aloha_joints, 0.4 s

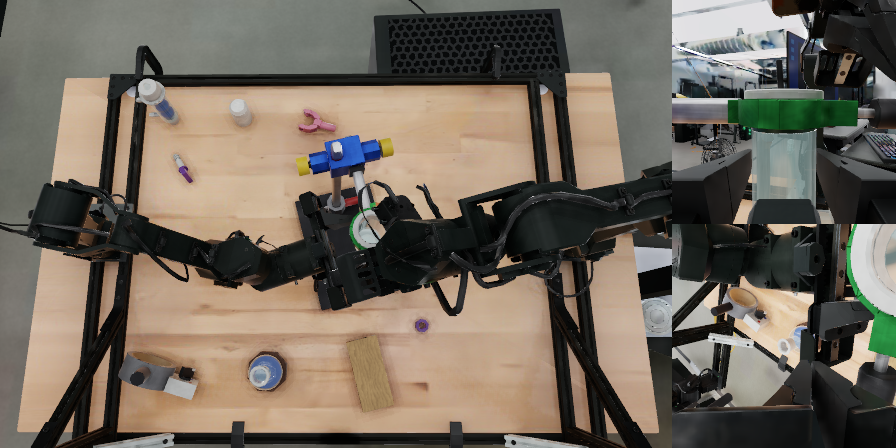R joints 14 99 112 -64 1 86, -99 -34 334, -12 61 -78, 26 -74 -62, 0. L joints -11 112 52 77 -27 -171, -29 -52 270, 28 -93 25, -96 -29 -1, 46. Camera -160 -3 949, 21 1 -98, 0 -100 -1
[-0.198, 1.960, 0.915, 1.339, -0.477, -2.980, 0.57, 0.250, 1.728, 1.958, -1.110, 0.010, 1.500, 0.00]

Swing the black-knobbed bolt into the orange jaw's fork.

[-0.198, 1.960, 0.915, 1.338, -0.476, -2.979, 0.00, 0.277, 1.691, 1.845, -1.097, -0.005, 1.574, 0.00]
